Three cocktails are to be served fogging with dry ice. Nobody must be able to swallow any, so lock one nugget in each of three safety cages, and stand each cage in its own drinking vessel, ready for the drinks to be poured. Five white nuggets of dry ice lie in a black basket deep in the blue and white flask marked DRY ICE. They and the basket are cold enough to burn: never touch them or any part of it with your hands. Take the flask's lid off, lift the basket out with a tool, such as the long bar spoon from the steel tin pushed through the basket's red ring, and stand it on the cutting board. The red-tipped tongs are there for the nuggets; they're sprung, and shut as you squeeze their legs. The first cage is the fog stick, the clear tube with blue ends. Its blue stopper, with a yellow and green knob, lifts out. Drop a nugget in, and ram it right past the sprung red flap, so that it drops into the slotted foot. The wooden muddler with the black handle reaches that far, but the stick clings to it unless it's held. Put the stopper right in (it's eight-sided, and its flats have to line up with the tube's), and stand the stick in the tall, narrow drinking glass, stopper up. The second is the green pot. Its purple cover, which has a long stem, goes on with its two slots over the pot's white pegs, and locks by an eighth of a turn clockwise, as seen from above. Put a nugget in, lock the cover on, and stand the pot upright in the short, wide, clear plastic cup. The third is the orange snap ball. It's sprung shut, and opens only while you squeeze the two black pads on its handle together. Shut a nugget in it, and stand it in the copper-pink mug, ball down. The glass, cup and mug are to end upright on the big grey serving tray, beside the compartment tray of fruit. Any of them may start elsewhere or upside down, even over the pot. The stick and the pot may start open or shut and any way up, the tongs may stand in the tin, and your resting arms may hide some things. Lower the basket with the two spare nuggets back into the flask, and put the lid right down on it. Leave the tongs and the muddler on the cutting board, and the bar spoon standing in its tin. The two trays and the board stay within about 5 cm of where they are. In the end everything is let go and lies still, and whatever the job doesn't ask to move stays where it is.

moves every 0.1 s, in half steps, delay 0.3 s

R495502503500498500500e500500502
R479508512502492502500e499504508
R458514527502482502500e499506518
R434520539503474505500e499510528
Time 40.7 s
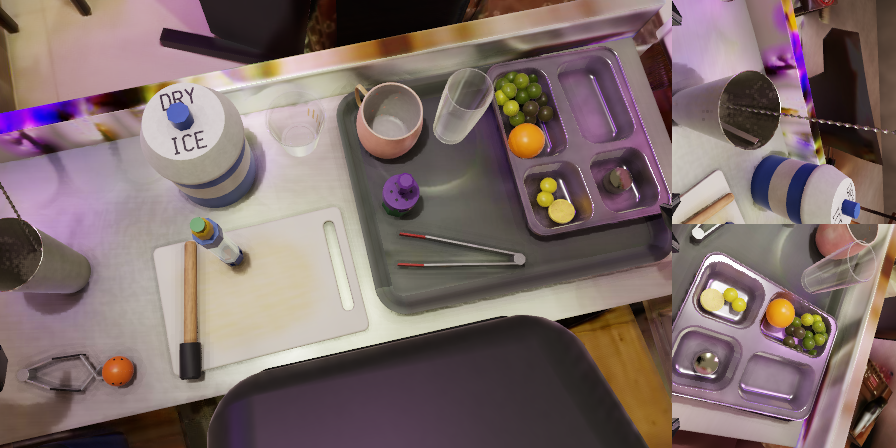C577 R603658297470583547583499555107e604643203 L394658255518558580598498480107e446644159

R410522548507466505500e497512536
R386524554509458508500e496512544
R363522556510452510500e494514552
R344518552514450513500e493512558
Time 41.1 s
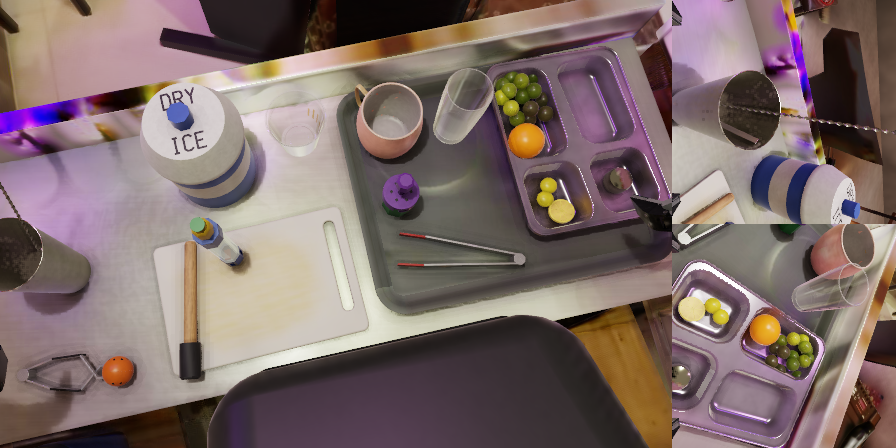C577 R590662304460581543573499569107e603645208 L394658255518558580598498480107e446644159

R325512543517446515500e493510560
R310504528519444518500e492508564
R299496511520444522500e492506568
R296488493520444526500e491502570
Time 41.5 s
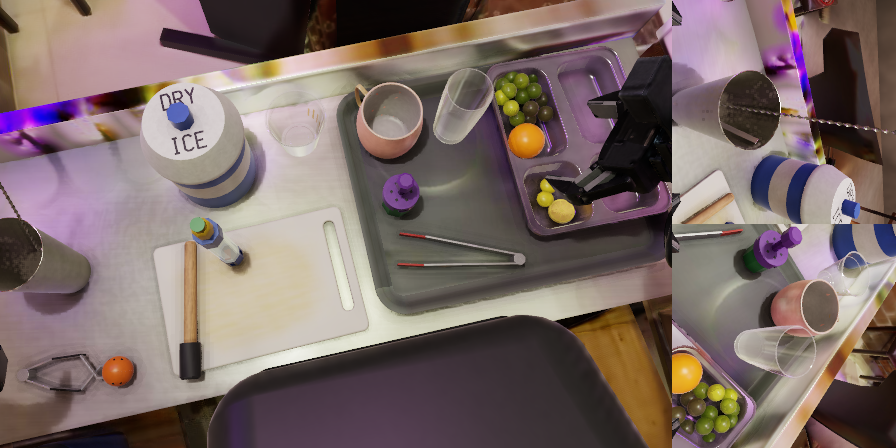C577 R559666314439572533544496590107e602647218 L394658255518558580598498480107e446644159

R302484471517446530500e491500570
R311480453513452531500e491496570
R327478435508456532500e493492568
R349476425506460534500e494488564
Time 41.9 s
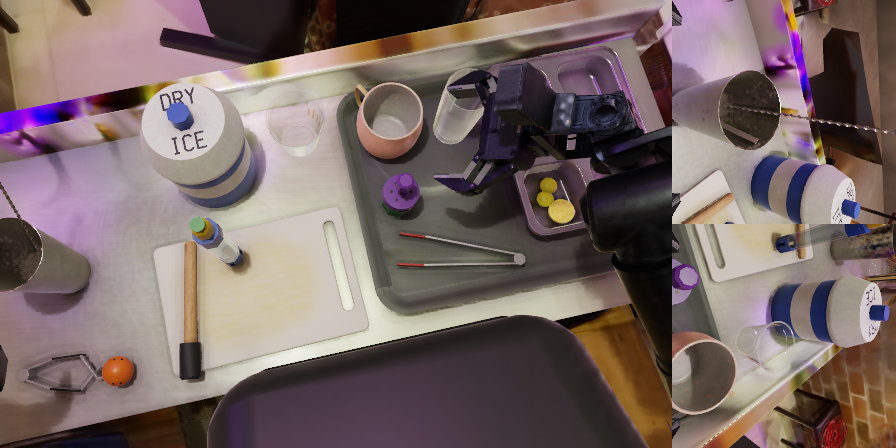C577 R518664313417555514508487599107e600648230 L394658255518558580598498480107e446644159

R374480422500468531500e497486560
R397484422495474529500e498484557
R418488428491480527500e498482553
R440496442488486522500e499482549
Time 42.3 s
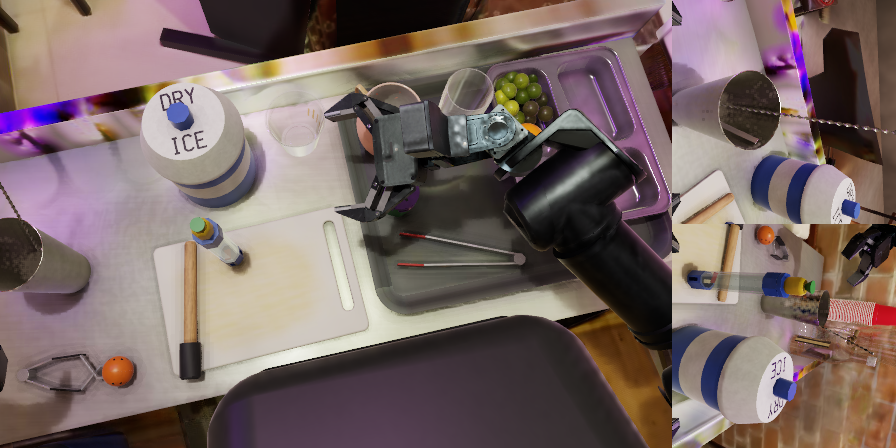C577 R486659298405531492486483597107e599646242 L394658255518558580598498480107e446644159

R456500453487490518500e500480545
R470506466485496516500e503480539
R482510476486500512500e504480533
R492516486486502508500e505482529
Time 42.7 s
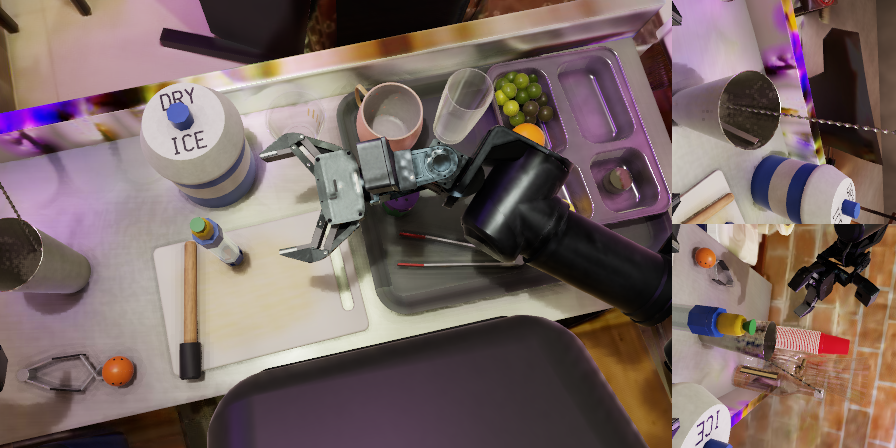C577 R472656286403512480479488597107e599643252 L394658255518558580598498480107e446644159

R497516495487504506500e503484525
R500516502489506502500e503486519
R502512502494504501500e504490513
R504508503e502494509
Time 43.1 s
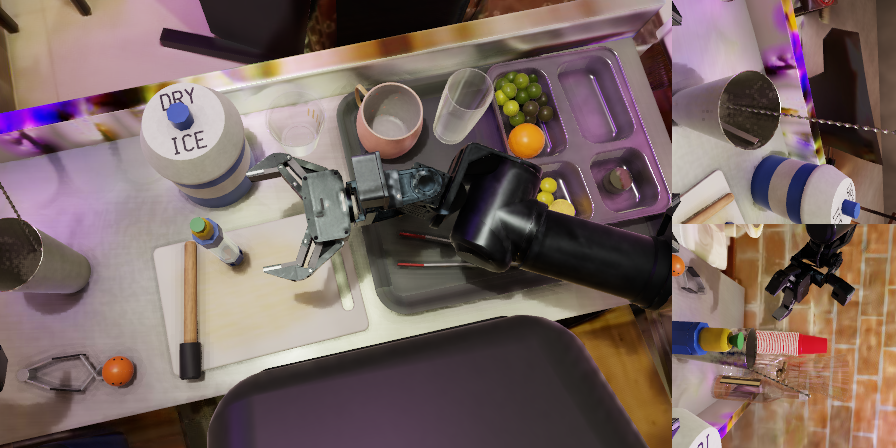C577 R469657283402501482482497598107e599640257 L394658255518558580598498480107e446644159

R502504502e501496504
hold
hold
hold
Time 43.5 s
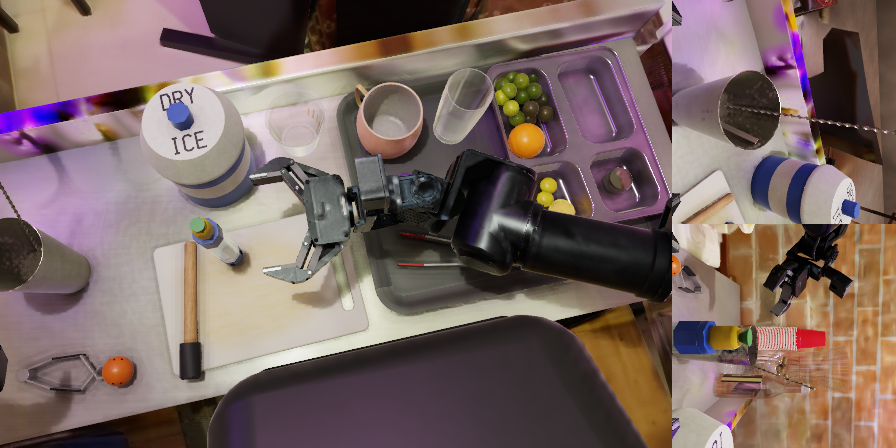C577 R469659283401500483483500599107e599638259 L394658255518558580598498480107e446644159

hold
R490506500498496500461
R478508498498490502461
R478506498500490502468
R476504498500492500488
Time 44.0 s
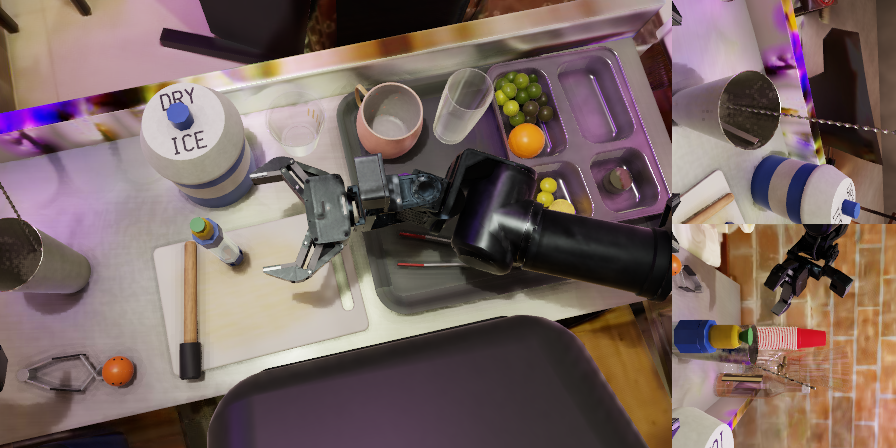C577 R469659283402501482482500598099e598639260 L394658255518558580598498480107e446644159

R474506497500492500500
R471506495500490502500
R472506495500492502500
R471506495
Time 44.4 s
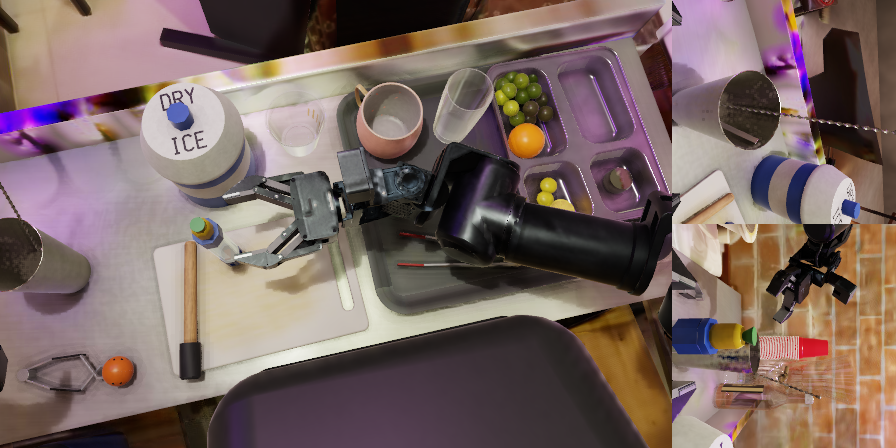C577 R464661282403500476476501597068e593640262 L394658255518558580598498480107e446644159

R471506493
R471506491
R483506493
R495510493
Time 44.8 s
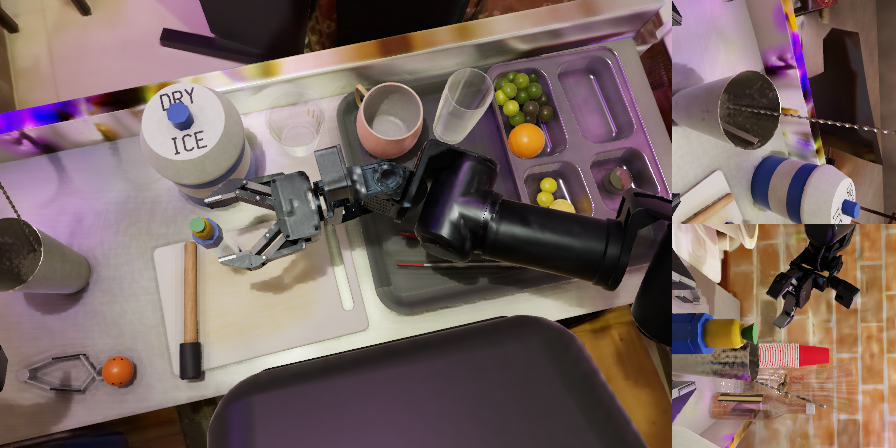C577 R459662282404499473473500596068e588642263 L394658255518558580598498480107e446644159

R501512496498500498460
R501512496498500498460
R501512496498498498460
R501512494498498498477
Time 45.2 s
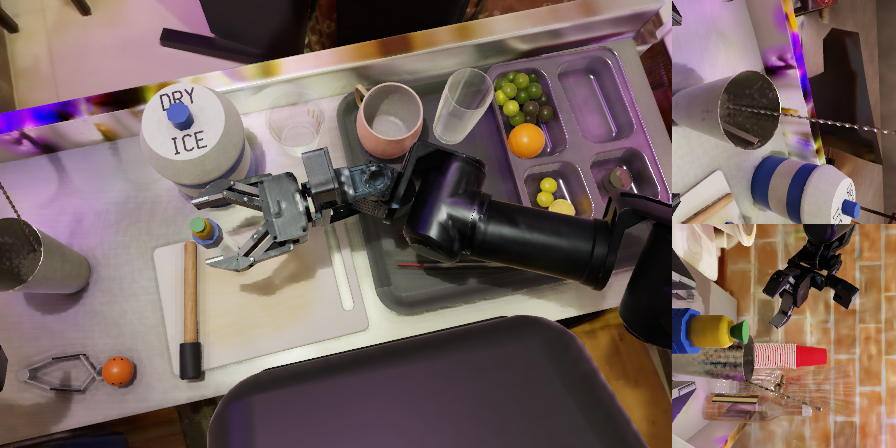C577 R457661281404498473473499596057e585642263 L394658255518558580598498480107e446644159

R501512496498500498484
R501512496498500498484
R501512496498500498484
R501502494
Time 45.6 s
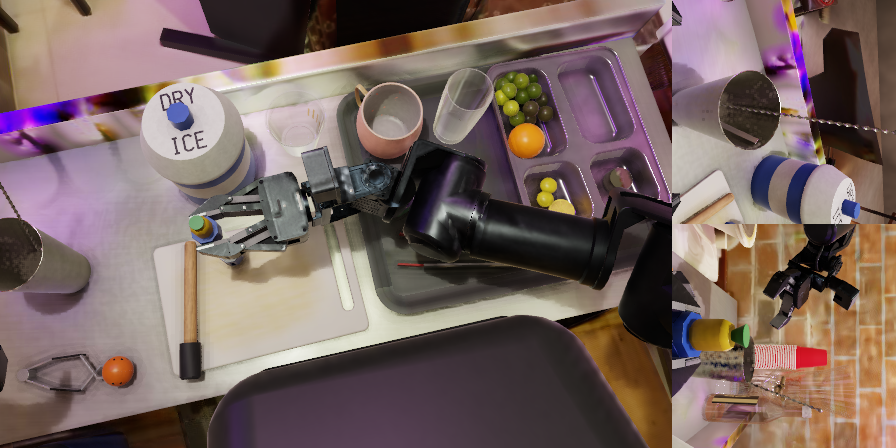C577 R457661281404499472472499596032e586642263 L394658255518558580598498480107e446644159

R501494494
R501464492501500496490
R501432492504500499490
R509414473514496499490
R518420459522496492490
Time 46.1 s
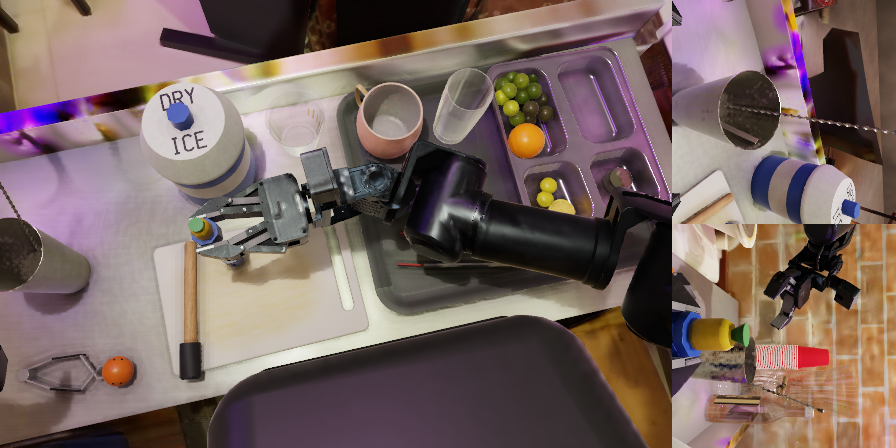C577 R457660280404501473473501596031e588641264 L394658255518558580598498480107e446644159

R518440459520494493490
R514458466517494495490
R507482483509498498490
R501488492
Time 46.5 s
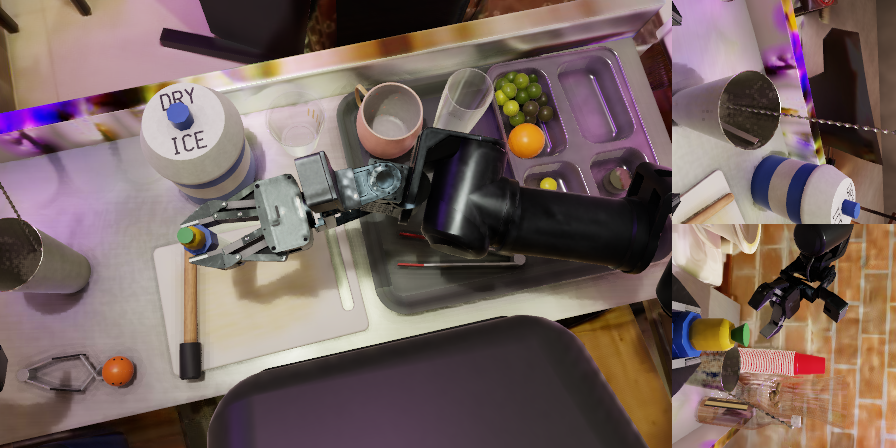C577 R459645274405508471470492595031e594636268 L394658255518558580598498480107e446644159

hold
hold
R502496509509502498490e503492507
R510488536530504489490e510472522
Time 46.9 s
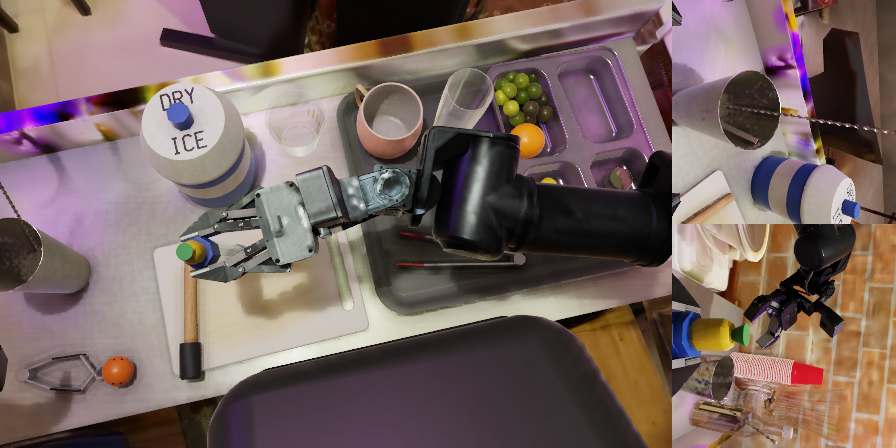C577 R460643272405510471469489595031e597632270 L394658255518558580598498480107e446644159

R521470573557510480490e519448540
R528444603569516480490e524434545
R530430603566518486490e523434539
R523442575547514490490e516454525
R510468532521506498490e506478511
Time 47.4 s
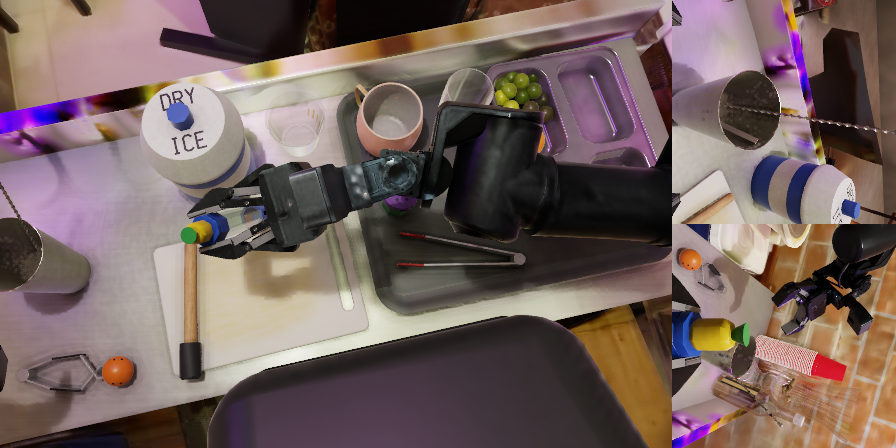C577 R464640284406530484473463589031e599626274 L394658255518558580598498480107e446644159

R501488506
hold
hold
hold
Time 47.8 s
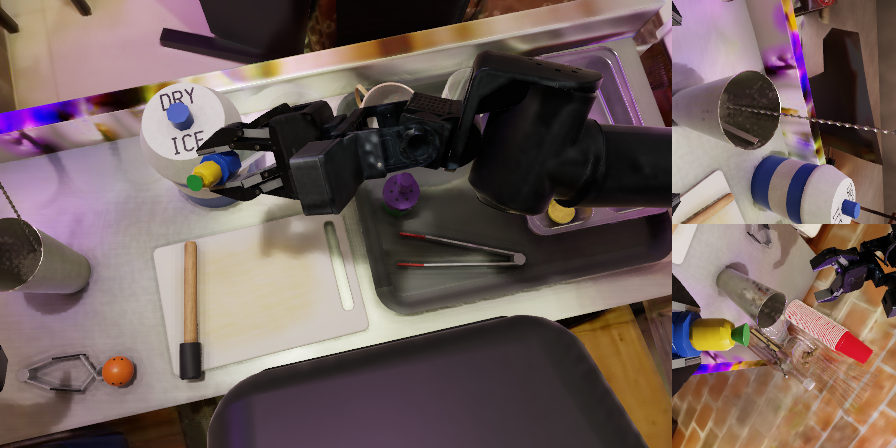C577 R467633293407535496476446581031e602619278 L394658255518558580598498480107e446644159

L508496512504506501500e497502504
L532486545512520500500e487508516
L568470584522538500500e474516532
L604452611534554502500e463520546
L631434618544566504500e457522557
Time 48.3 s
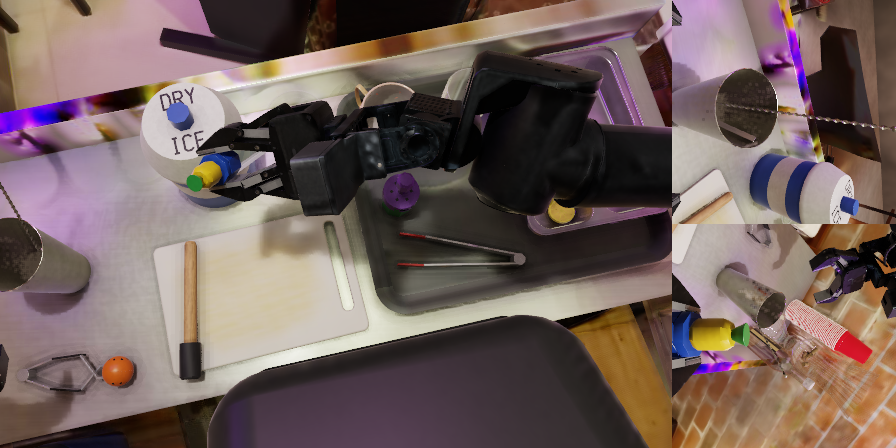C577 R466633294407535496477446581031e602619278 L397657258522555581597499474107e444645161

L651424607548572505500e451520566
L661416585550574505500e448516572
L660416558550574503500e448512572
L647424531548568503500e451506568
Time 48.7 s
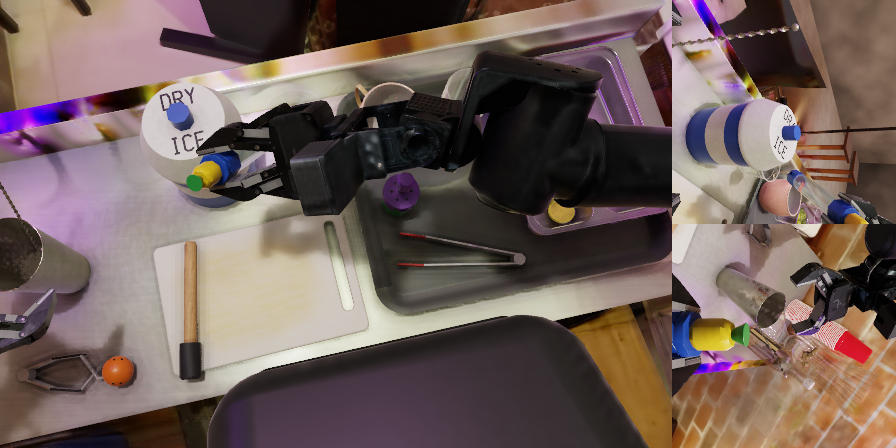C577 R466633294407535496477446581031e602619278 L422644280557533576576515437107e437648170

L624438509542560504500e456502561
L601452494536550503500e464498552
L571466491526536501500e472496540
L542484494514522501500e483498523
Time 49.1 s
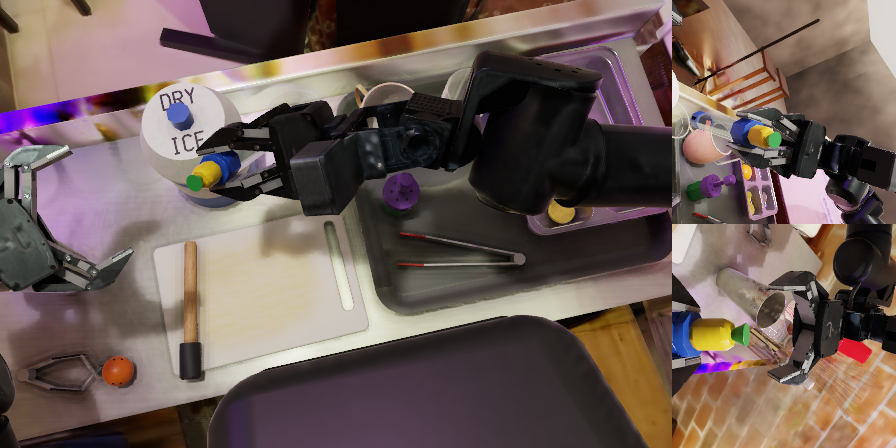C577 R466633294407535496477446581031e602619278 L452628287587513548539543418107e428650182

L516494499506508501500e494498511
hold
hold
hold
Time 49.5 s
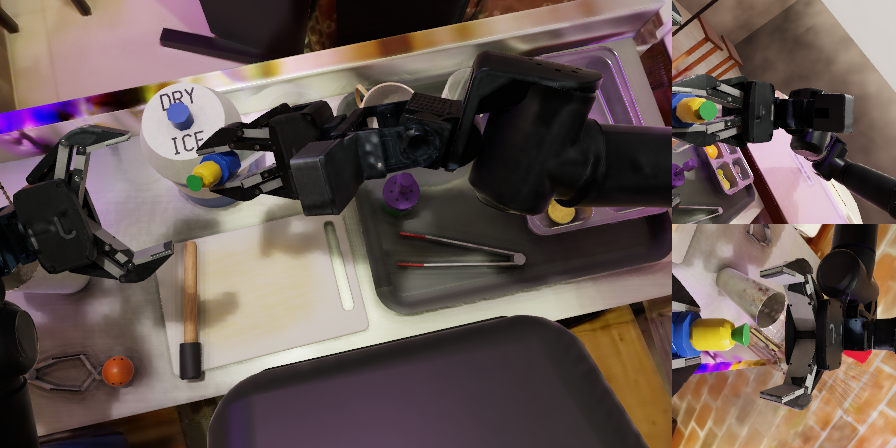C577 R466633294407535496477446581031e602619278 L462624286594508533524553419107e423650188

hold
L511502504500500500460
L523504508500500500460
L525502507500502500460
L523500506500502498471
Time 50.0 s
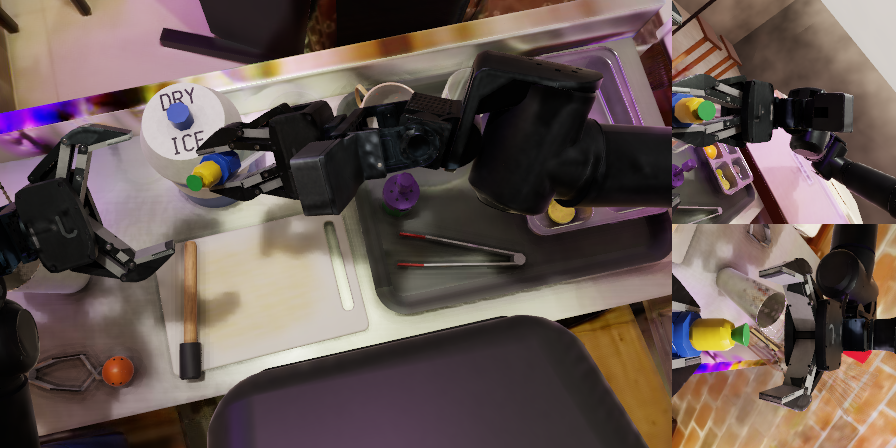C577 R466633294406535496477446581031e602619278 L462624286594508534524554419099e423650189

L523500508500500498484
L523502508500500500492
L521502508
L515500505
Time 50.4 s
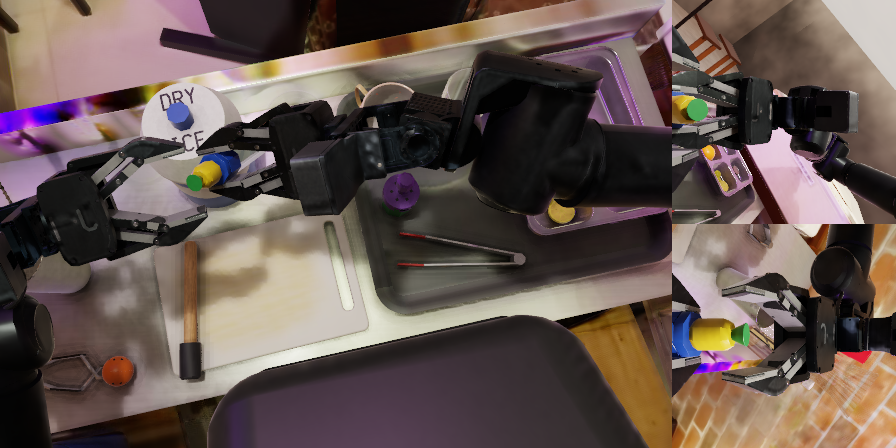C577 R466633294406535496477446581031e602619278 L467625288594508533524554419053e424651190

L508500501
hold
L502500500500500498460
L500498500500500498460
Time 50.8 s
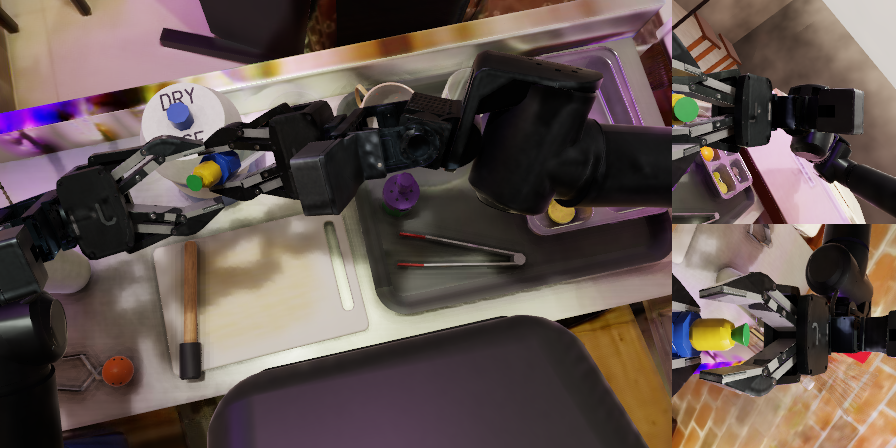C577 R466633294406535496477446581031e602619278 L470625289594508533524554419051e425651191

L500500500498500500468
L500500500498500500486
L500500500500500500486
L500500500500500500486
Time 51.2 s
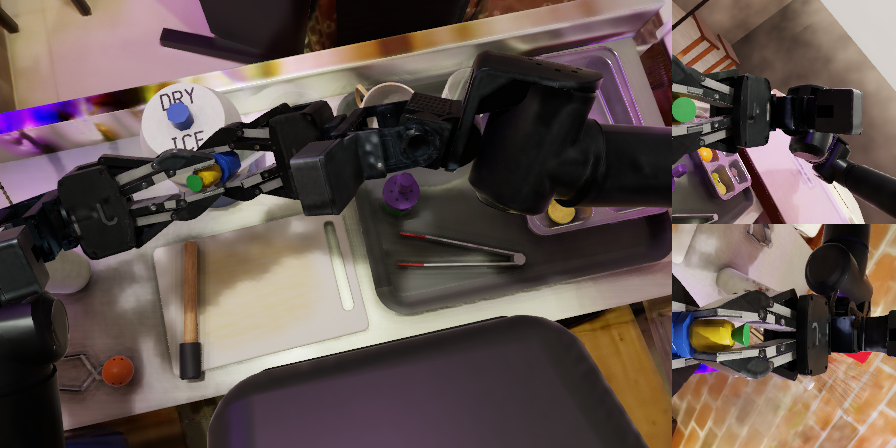C577 R466633294406535496477446581031e602619278 L470625289594508533524554419022e426651191

L497494495
L494486489
L491478482
L490474478
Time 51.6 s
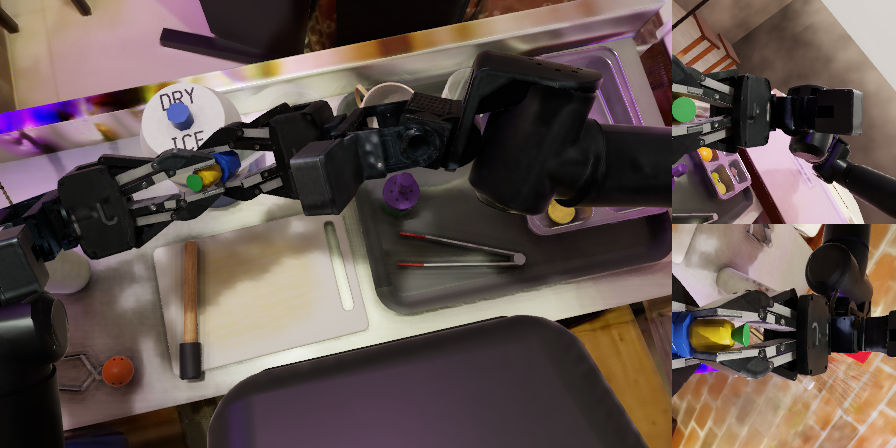C577 R466633294406535496477446581031e602619278 L470625289594508533524554419022e425651191

L491478480
L494486487
L497494493
L499498496
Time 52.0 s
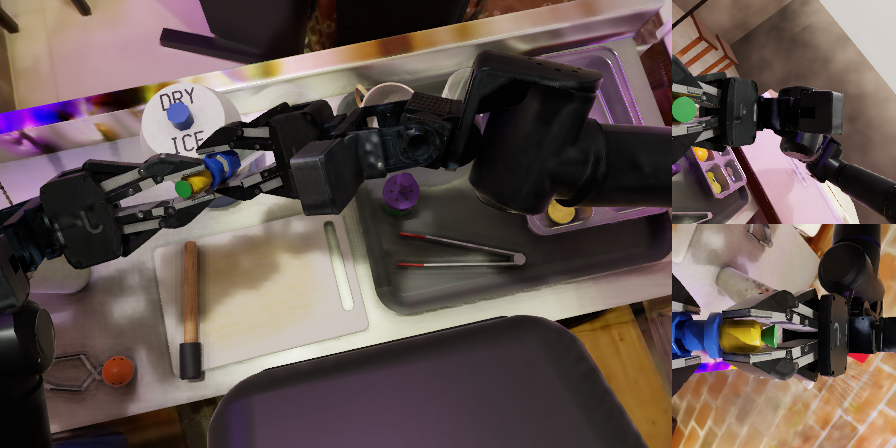C577 R466633294406535496477446581031e602619278 L468620286594507533524554419022e424650189

hold
hold
hold
R509498504498502502490e509496496
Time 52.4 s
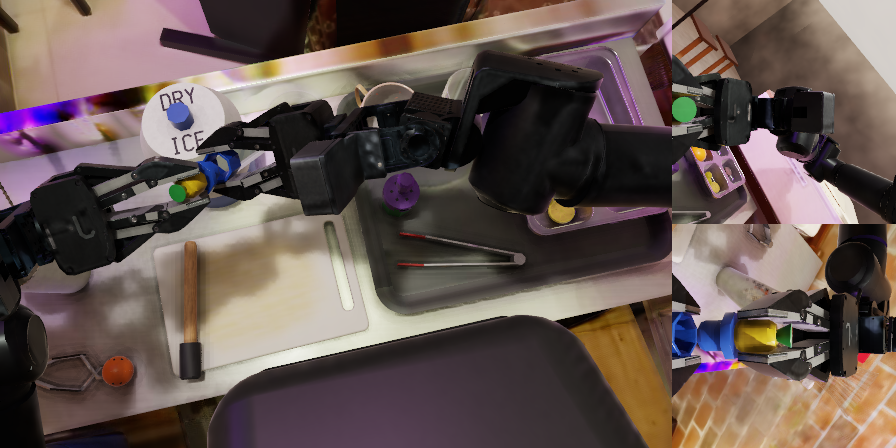C577 R466633294406535496477446581031e603619277 L468619285594508533524554419022e424650189

R535488519491510506490e538486483
R570476539483520515490e570472464
R599464559480532521490e593456446
R619458569480540523490e602442433
R624450568482542521490e595430428
R619454563483540517490e580426431
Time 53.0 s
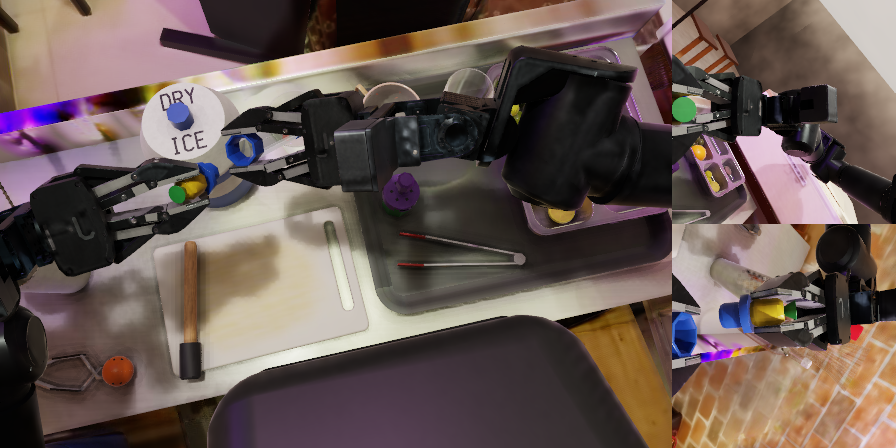C577 R478627300403525506493454588031e613613271 L468619285594508533524554419022e424650188

R596458550487532514490e559434444
R563476532492522509490e533456463
R526492511497508504490e513482484
R506500499
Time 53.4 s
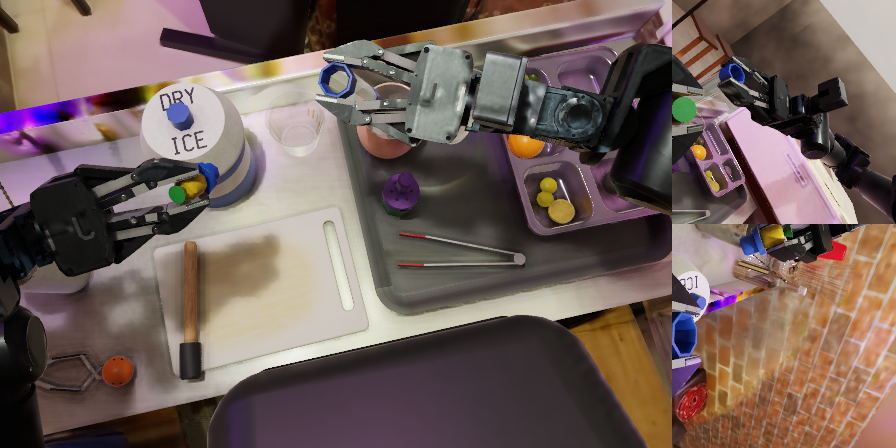C577 R500617313405513530524466591031e628602260 L468619285594508533524554419022e424650188

hold
hold
hold
R509502508498504502490e503498494
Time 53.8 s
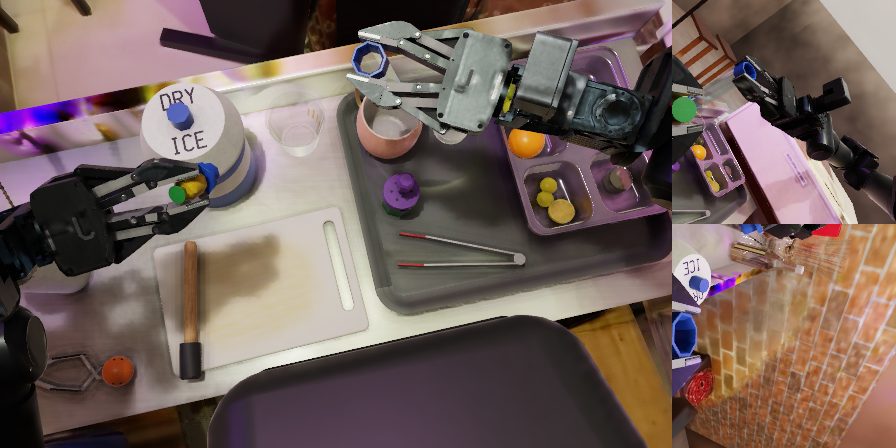C577 R504616314406512533527468591031e631598256 L468619285594508533524554419022e424650188

R531508522490512508490e509496483
R559518542483522517490e516490470
R591534560476532522490e521484463
R614544568476538522490e521476461
R624548566478540518490e519472465
R622546557481538515490e515470472
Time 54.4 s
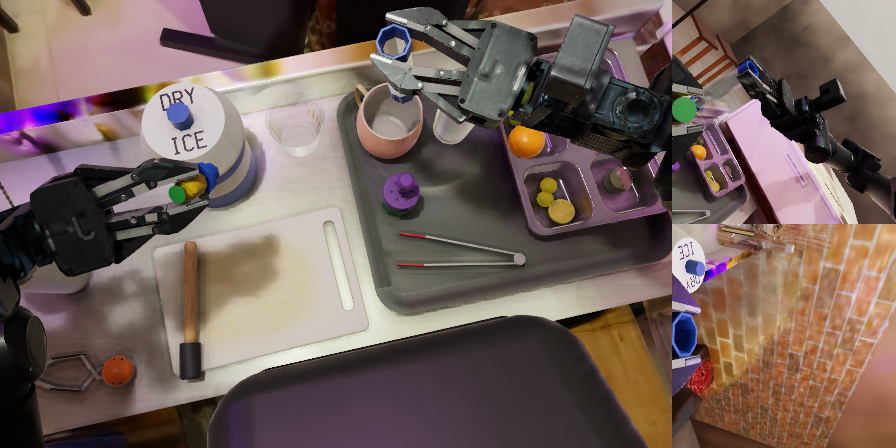C577 R514616322411504545543481588031e634596253 L468619285594508533524554419022e424650188

R602540541484532511490e510472481
R567530525491520504490e506482489
R527516507496508501490e503494494
R508506501
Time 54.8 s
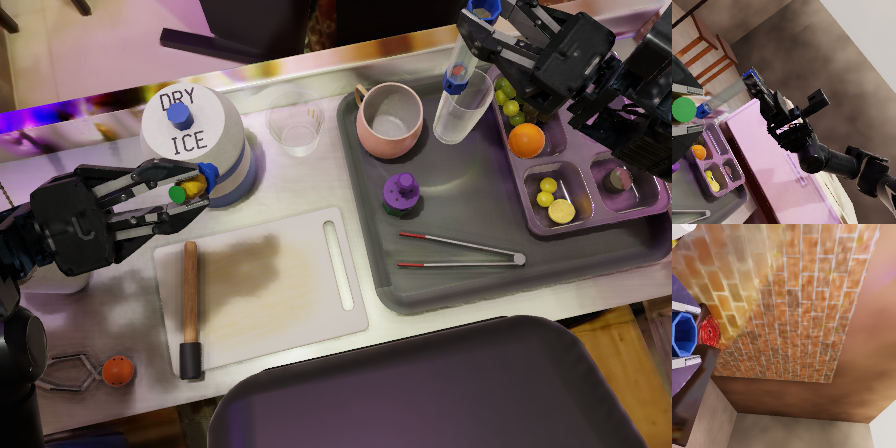C577 R538623334425500566566499575031e636591247 L468619285594508533524554419022e424650188

hold
hold
hold
hold
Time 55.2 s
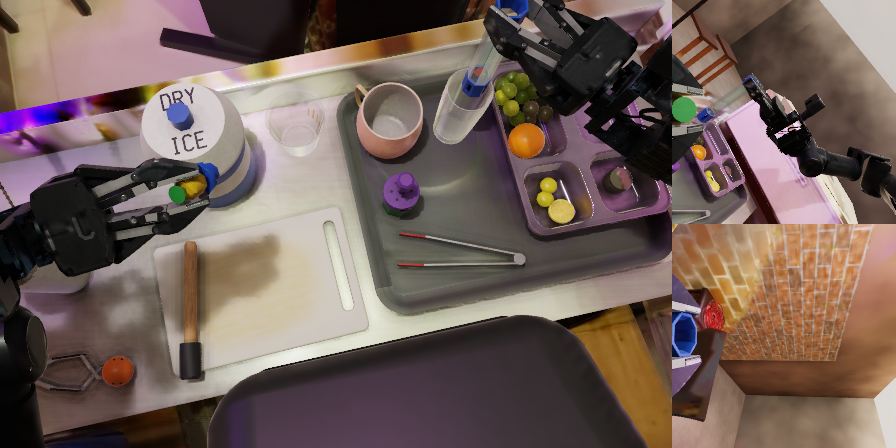C577 R541625335427501569569500573031e637590246 L468619285594508533524554419022e424650188

R498506498
R497512495
R497522495
R498530498
R498534498
R498522498
R498522498
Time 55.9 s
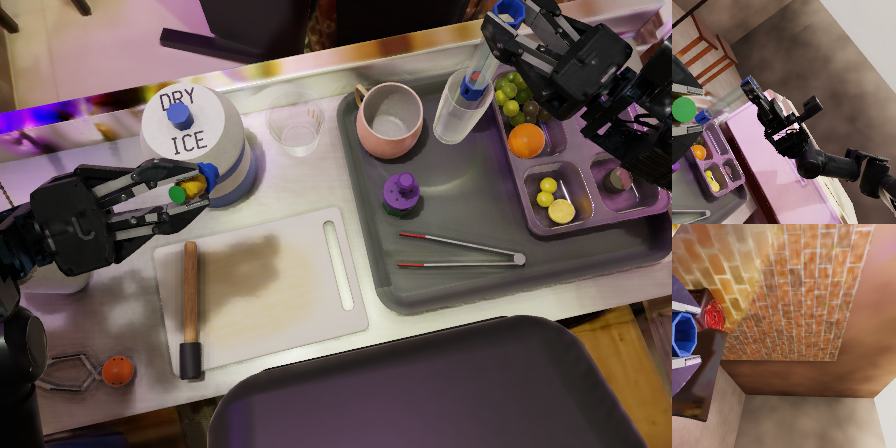C577 R541628335428500569569500572031e637592246 L468619285594508533524554419022e424650188

R498526500
R498534498
R498528498
R498528498
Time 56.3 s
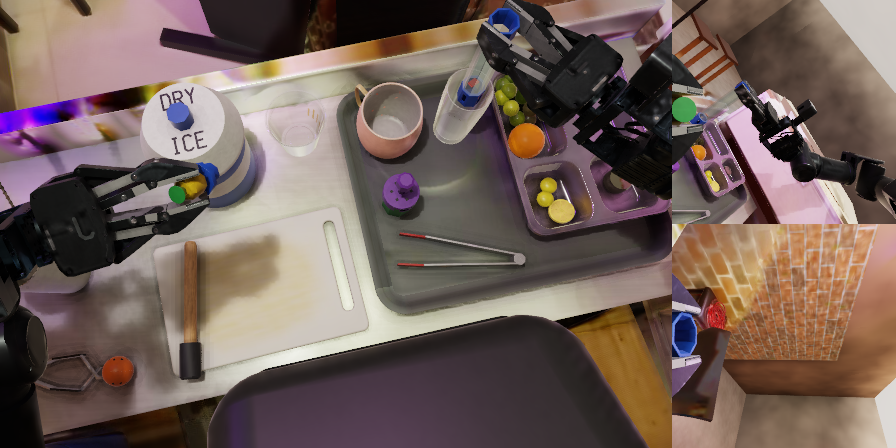C577 R541633335428500569569500572031e636596246 L468619285594508533524554419022e424650188

R498530498
R498534498
R498528498
R498528500
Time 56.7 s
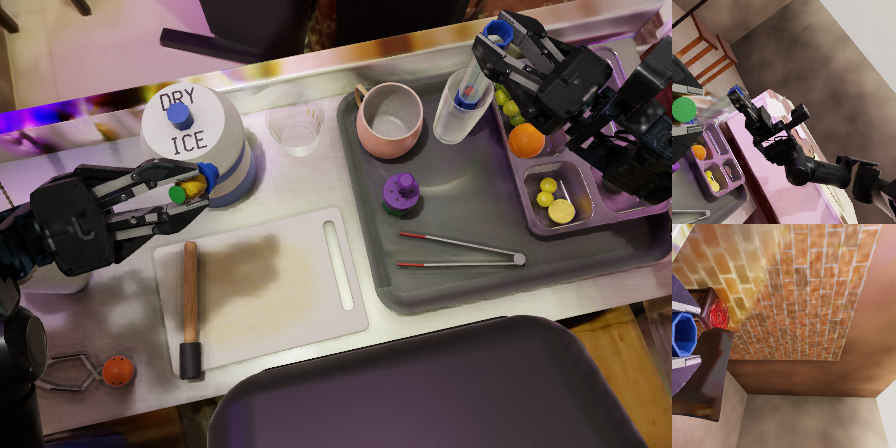C577 R541638335428500569569500572031e635601246 L468619285594508533524554419022e424650188

R496530499
R496534497
R498528498
R498528498
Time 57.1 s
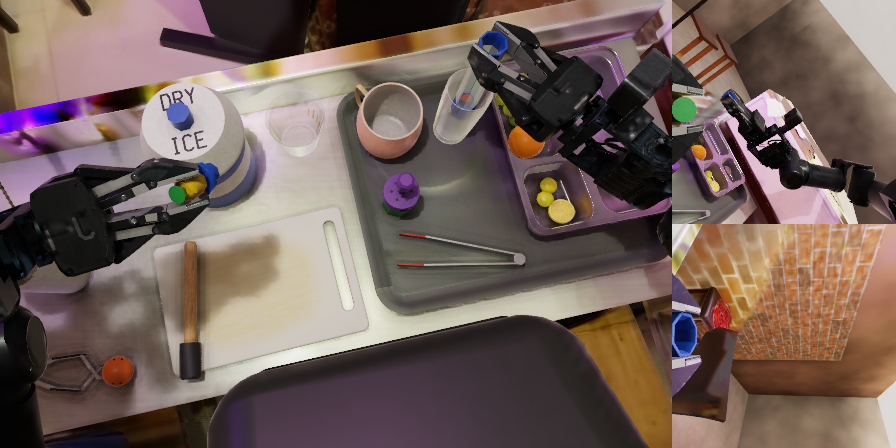C577 R541644335428500569569500572031e634605246 L468619285594508533524554419022e424650188

R498530498
R496534497
R498528498
R498528498
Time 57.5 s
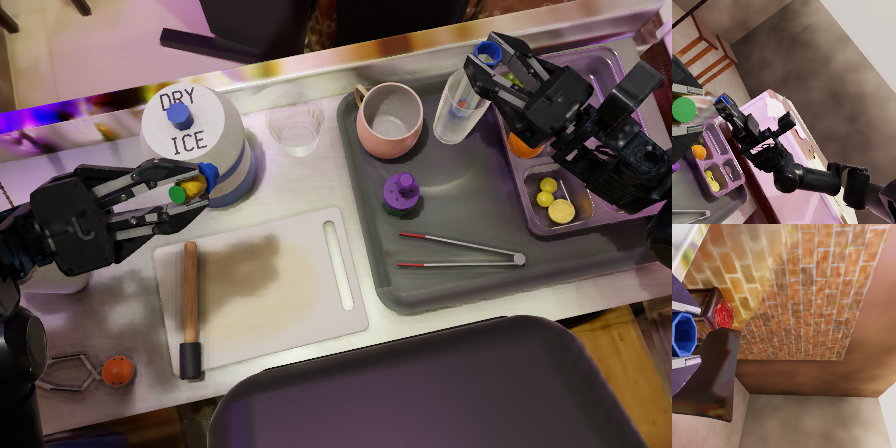C577 R541649335428500569569500572031e632610245 L468619285594508533524554419022e424650188

R498530498
R496534497
R496528497
R496526497
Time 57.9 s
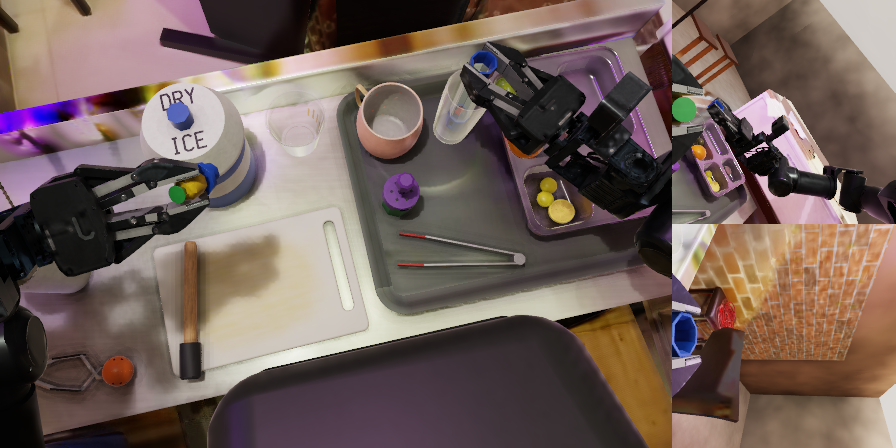C577 R541654335428500569569500572031e630614245 L468619285594508533524554419022e424650188

R496526497
R496518497
R496508497
R498506498500498498523
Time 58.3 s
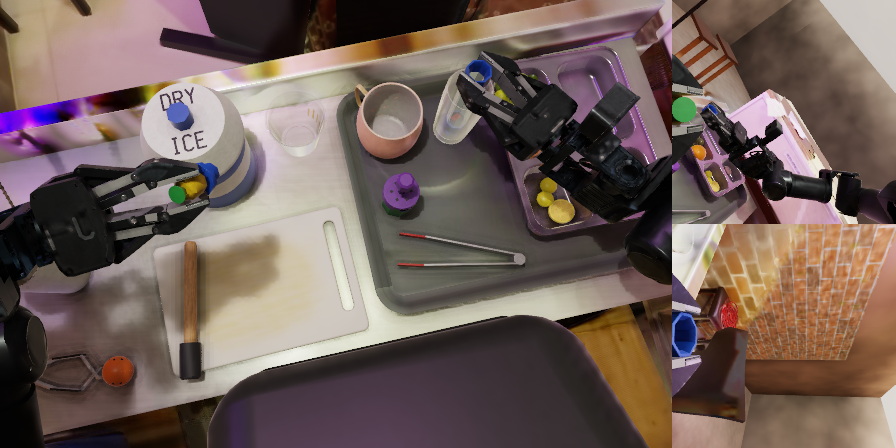C577 R541659335428500569569500572031e629617244 L468619285594508533524554419022e424650188

R498506498500498498523
R498504498498500498518
R496502497498500500505
hold
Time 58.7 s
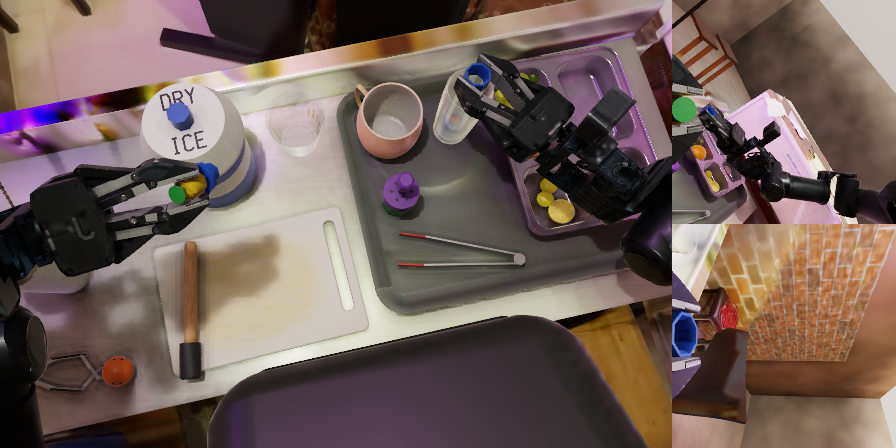C577 R541660335427500569569500573048e628618244 L468619285594508533524554419022e424650188

hold
hold
R507494493
R515488486
